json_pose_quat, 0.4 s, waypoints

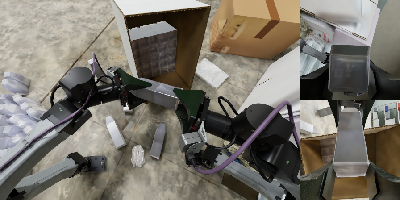R 191 -99 384, 48 86 -19, 39 -2 92, 49. L 231 -14 366, 31 -94 -17, 41 -3 91, 50. Camera 54 -6 728, 37 -4 -93, -5 -100 3
{"right": {"position": [0.191, -0.099, 0.384], "rotation": [0.049, 0.323, 0.699, 0.636], "gripper": 0.049}, "left": {"position": [0.231, -0.014, 0.366], "rotation": [0.644, 0.717, 0.267, -0.023], "gripper": 0.050}}

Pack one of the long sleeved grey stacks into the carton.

{"right": {"position": [0.192, -0.099, 0.384], "rotation": [0.049, 0.321, 0.698, 0.639], "gripper": 0.007}, "left": {"position": [0.219, -0.008, 0.372], "rotation": [0.650, 0.715, 0.255, -0.023], "gripper": 0.087}}
